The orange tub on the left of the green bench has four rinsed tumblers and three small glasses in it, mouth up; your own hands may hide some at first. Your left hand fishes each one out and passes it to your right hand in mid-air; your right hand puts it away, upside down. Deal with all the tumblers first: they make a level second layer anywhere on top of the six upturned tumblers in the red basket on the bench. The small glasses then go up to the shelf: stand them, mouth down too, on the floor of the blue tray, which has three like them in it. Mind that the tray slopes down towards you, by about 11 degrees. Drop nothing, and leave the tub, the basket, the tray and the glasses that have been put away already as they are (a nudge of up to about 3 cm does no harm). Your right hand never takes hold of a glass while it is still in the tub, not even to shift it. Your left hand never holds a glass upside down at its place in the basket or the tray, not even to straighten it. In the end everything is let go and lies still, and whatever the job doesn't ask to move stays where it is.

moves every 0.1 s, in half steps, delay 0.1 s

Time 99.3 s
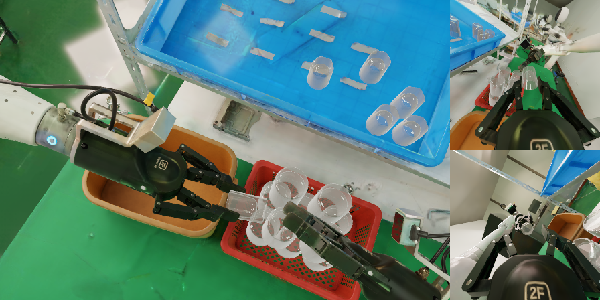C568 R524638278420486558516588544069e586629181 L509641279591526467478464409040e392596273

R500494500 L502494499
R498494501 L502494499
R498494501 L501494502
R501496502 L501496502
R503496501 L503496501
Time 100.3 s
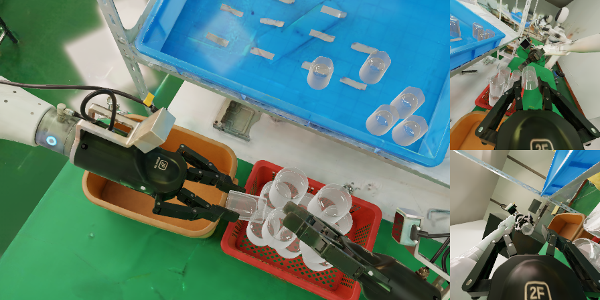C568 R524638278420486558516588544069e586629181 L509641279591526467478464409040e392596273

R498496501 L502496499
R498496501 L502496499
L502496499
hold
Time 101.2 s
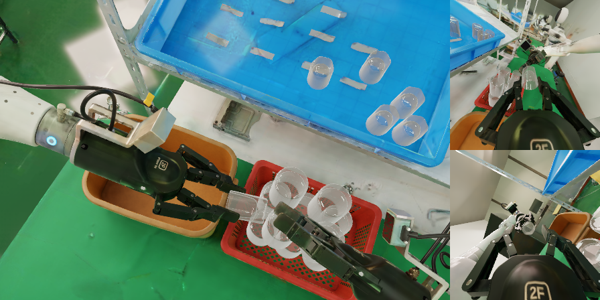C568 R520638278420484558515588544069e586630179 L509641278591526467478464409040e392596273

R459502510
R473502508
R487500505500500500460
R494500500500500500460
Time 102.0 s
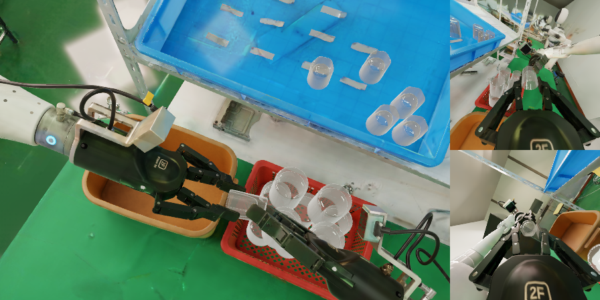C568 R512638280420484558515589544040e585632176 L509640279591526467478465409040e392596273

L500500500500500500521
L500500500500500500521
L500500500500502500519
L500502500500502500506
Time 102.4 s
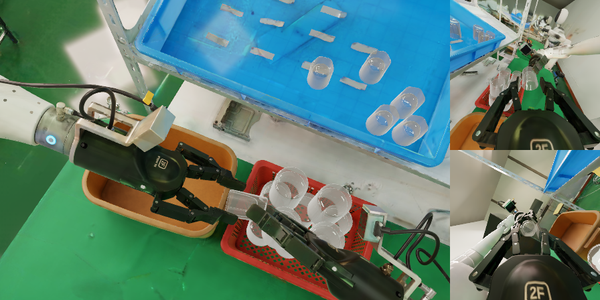C568 R512638280420484558515589544040e585632176 L509640279591526467477465409057e392596273

L501504497
L501504497
hold
R514498497 L486502501
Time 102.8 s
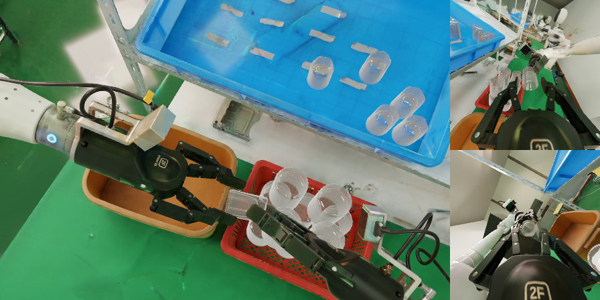C568 R512638280420484558515589544040e585631176 L509640279591525467477465409060e393597273

R530496495501500497490 L474504506
R540488508498502484490 L451500502
R541480523496504474490 L434494496
R528484517499504481490 L454496497
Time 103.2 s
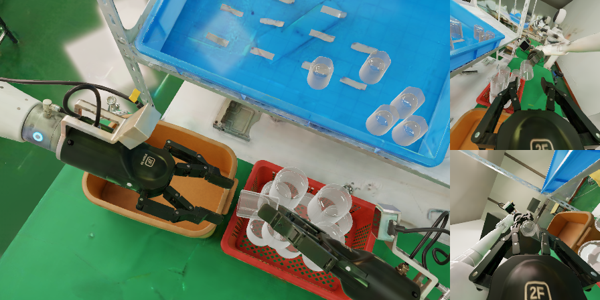C568 R518637280420491559521588542040e588627175 L502639279591525466476465409060e391597272

R520488518496504478490 L461490483500498500536
R521486526492504469490 L451480468500500500536
R525478525499504475490 L460488481499498503525
R521486522498502473490 L475492484499500503508
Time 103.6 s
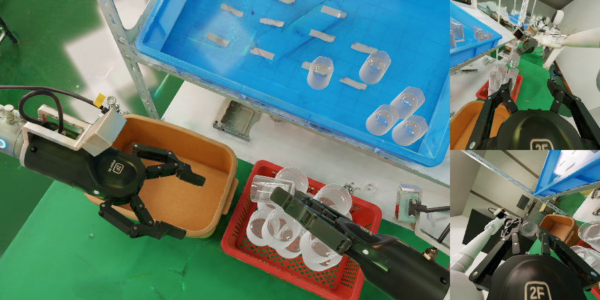C568 R522634285421506561537585539040e595614173 L493636275591525467476465409091e384594268

R523488525493502466490 L478494483
R534472538496506461490 L483498489
R533478536495506459490 L492502495
R535480536497504458490 L497504497
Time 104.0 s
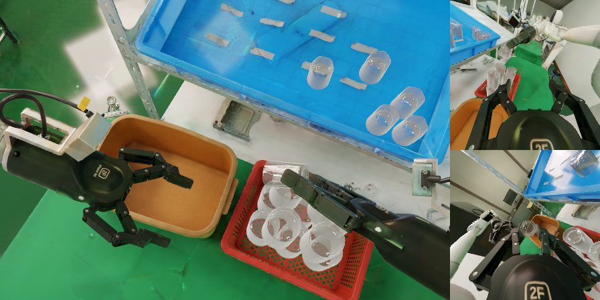C568 R527631290427528562556576533040e599601175 L490634273591525467477465409095e381593265

R538480537497504460490 L497504499
R533480534496504461490 L497506499
R530480533495502459490 L497506499
R531480535495502459490 L497506499
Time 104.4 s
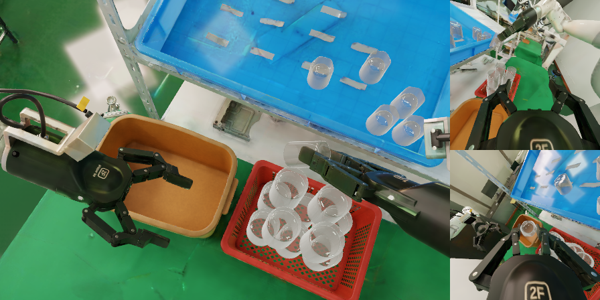C568 R534627297440550563576559527040e600586182 L490634273591525467477465409095e381593265

R531482535495504459490 L499506498
R531480535495504459490 L499506498
R531480535495504459490 L499506498
R530480538496506461490 L499506498
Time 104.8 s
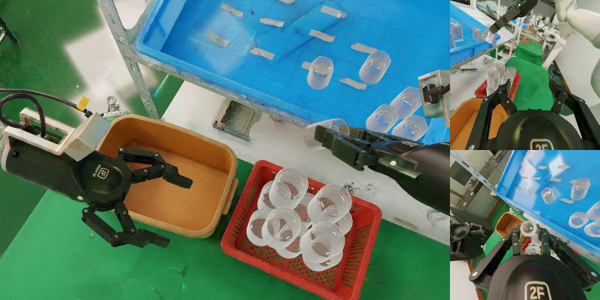C568 R541624304459567561591536521040e595571194 L490634273591525467477465409095e381593265

R530482538496506461490 L499506498
R529482540493506460490 L499506498
R529482542493506460490 L499506498
R530490549494506464490 L499506498
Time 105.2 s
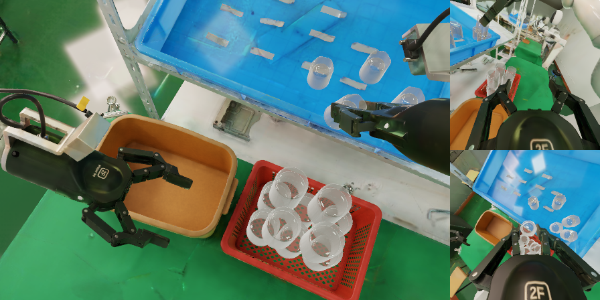C568 R547620312482578559598511515040e584556207 L490634273591525467477465409095e381593265

R529498547495504470490 L499504498
R526500539495504476490
R513496523499502486490
R509502518500500494490
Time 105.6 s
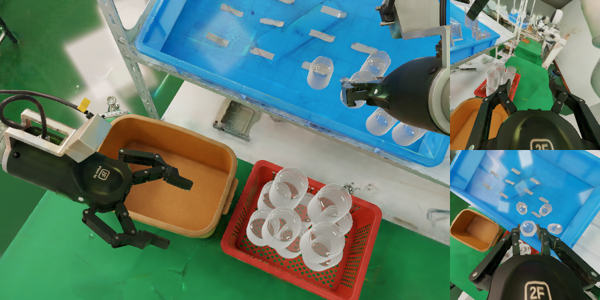C568 R552620320499582557599493512040e571549217 L490634273591525467476465409095e381593265

R512508519500502496490
R512512519
R507510517499500496490
R508508514e486494508
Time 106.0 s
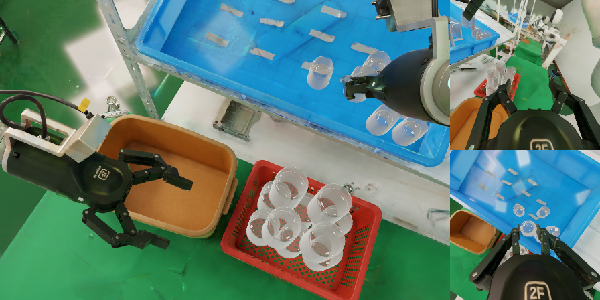C568 R554622324502582557599490512040e568550220 L490634273591525467477465409095e381593265

R504508511e489494504
R505502513501500497490
R506502515
R504502509
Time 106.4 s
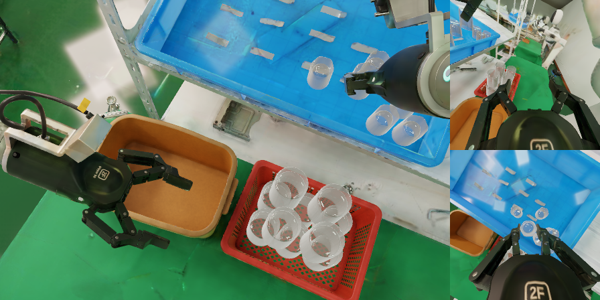C568 R555623326503583556599488512040e566549221 L490634273591525467477465409095e381593265

R504502505
hold
hold
hold
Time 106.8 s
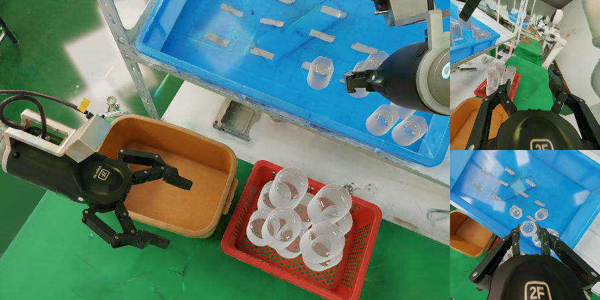C568 R555624327503583556599488512040e566550222 L490634273591525467477464409095e381593265

R504516505
R505532507
R507554508
R511562511
R512560508
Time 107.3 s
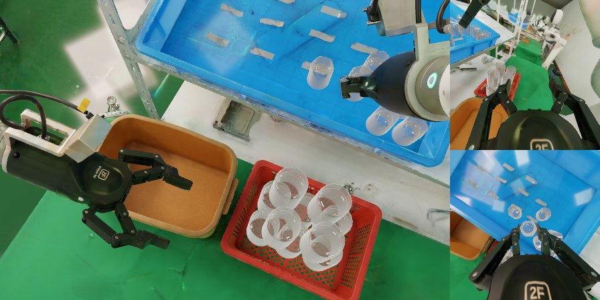C568 R556631329503583556599488512040e568553223 L490634273591525467477464409095e381593265

R510548509
R507534508
R506526504
R505512502499502498521
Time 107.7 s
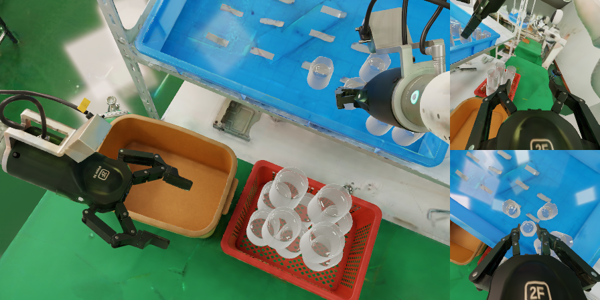C568 R557641330503583556599488512040e570559224 L490634273591525467477464409095e381593265

R503504501499502498521
R502502499499500498519
R501500497500500500506
hold
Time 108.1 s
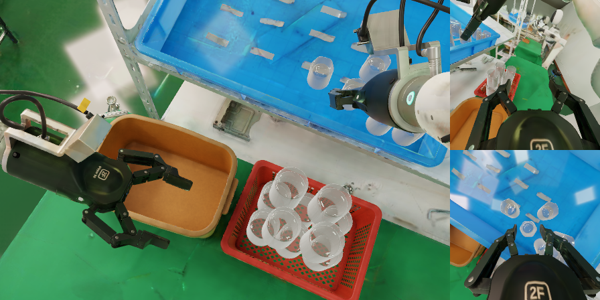C568 R558642331504583556599487511059e570559224 L490634273591525467477464409095e381593265

hold
hold
R501484497
R499470496
R493442492
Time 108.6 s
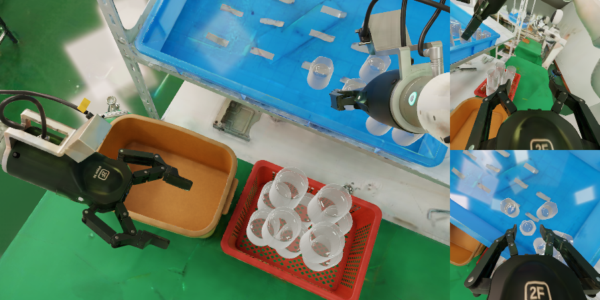C568 R558640330505583556599487511059e569558224 L490634273591525467477464409095e381593265

R487426488
R495418470
R503422447
R510444449500500500536
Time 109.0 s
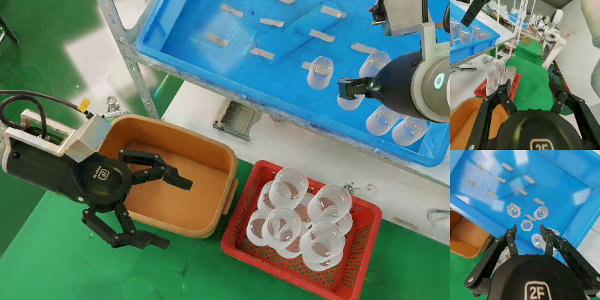C568 R557626325505583556599487511059e568551221 L490634273591525467477464409095e381593265

R510466460500500500536
R504488477500500500526
R502494493501500502508
hold
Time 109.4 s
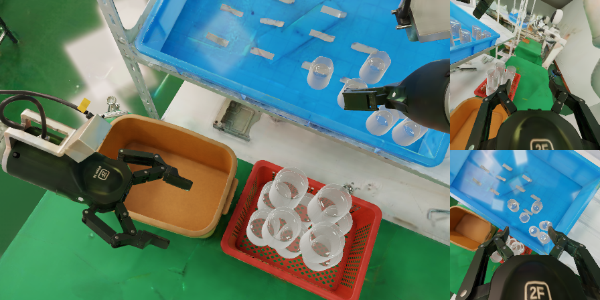C568 R559620319505583556599487511095e571547215 L490634273591525467477464409095e381593265

hold
hold
hold
hold
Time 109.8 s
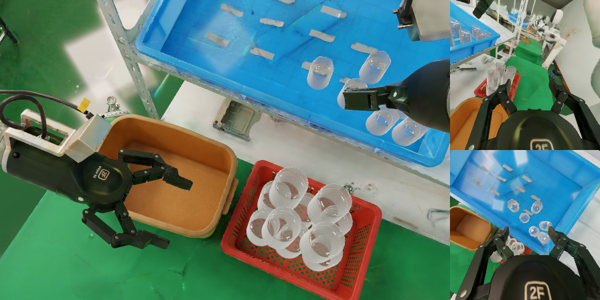C568 R559619319504583556599487511095e571547215 L490634273591525467477464409095e381593265

hold
hold
hold
hold
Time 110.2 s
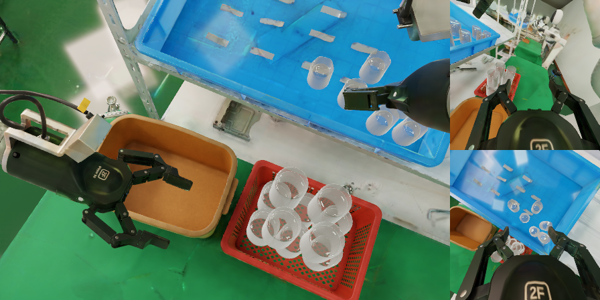C568 R559619319504583556599487511095e571547215 L490634273591525467477464409095e381593265

hold
hold
hold
hold
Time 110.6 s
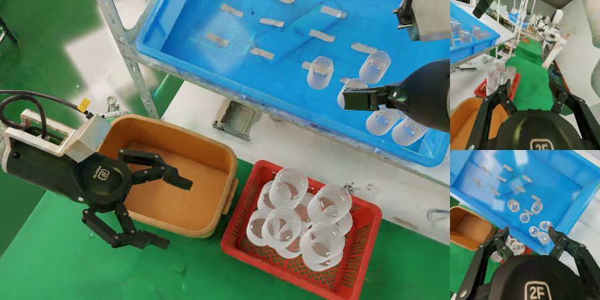C568 R559619319504583556599487511095e571547215 L490634273591525467477464409095e381593265

hold
hold
hold
hold
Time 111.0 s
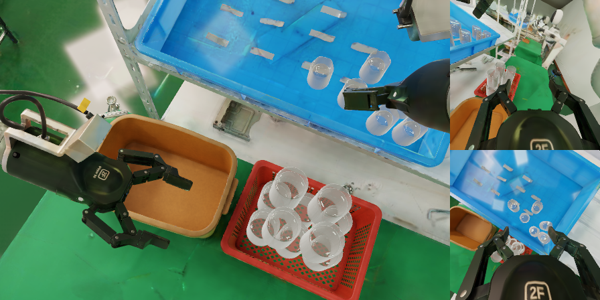C568 R559619319504583556599487511095e571547215 L490634273591525467477464409095e381593265

done
